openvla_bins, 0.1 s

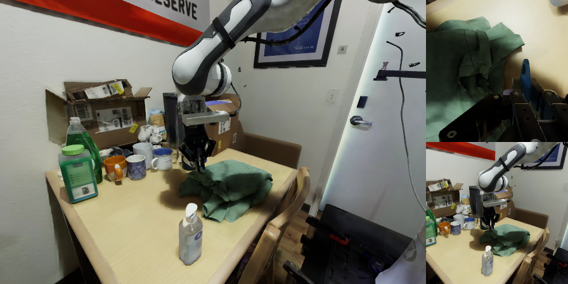R -44 85 559, 12 98 14, -89 17 -43, 12. Camera 424, 5 -94 -33

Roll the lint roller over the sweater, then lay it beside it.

146 124 140 121 120 122 0
